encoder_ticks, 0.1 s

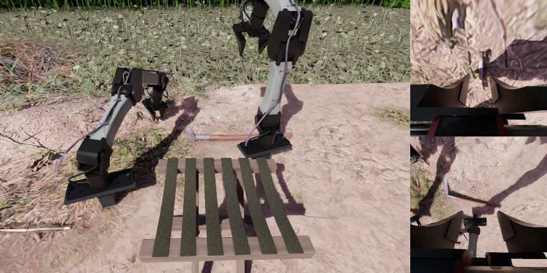R joints -11 86 109 -87 -4 -9, 275 -356 388, 45 -1 -89, -2 -100 0, 87. L joints -31 160 137 -52 -23 -53, 502 60 18, 40 21 -89, 44 -90 -1, 51. Camera -545 139 623, 76 -27 -59, -33 -94 0
1923,3025,3292,1055,1998,1946,87,1700,3869,3612,1452,1791,1440,51

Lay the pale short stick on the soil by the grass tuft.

1923,3025,3292,1055,1998,1946,87,1702,3901,3614,1458,1803,1445,50
